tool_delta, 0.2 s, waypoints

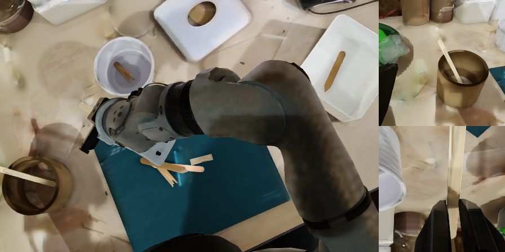R -182 751 96, -45 88 17, -50 -9 -86, 8. L -320 674 -124, -9 25 96, 99 -3 11, 82. Camera 856, -7 99 11, 100 7 0

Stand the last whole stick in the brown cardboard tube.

R466531499489483484492 L500500500500500500500
